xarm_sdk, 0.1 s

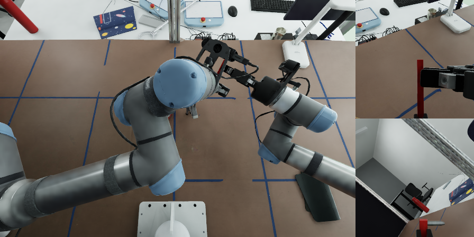R 552 -178 292, 60 80 -1, 51 -40 -76, 10. L 516 -141 260, 51 -40 -76, -57 -82 5, 8. Camera 227 -15 696, 35 -1 -94, -1 -100 1
right.set_servo_cartesian([551.6, -178.2, 292.4, -90.7, -40.3, -36.6])
right.set_gripper_position(101)
left.set_servo_cartesian([516.1, -140.5, 259.6, 176.5, -40.2, -32.9])
left.set_gripper_position(77)

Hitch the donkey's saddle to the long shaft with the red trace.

right.set_servo_cartesian([551.5, -178.1, 292.6, -90.7, -40.3, -36.5])
right.set_gripper_position(295)
left.set_servo_cartesian([516.2, -140.5, 259.1, 176.5, -40.1, -32.9])
left.set_gripper_position(0)
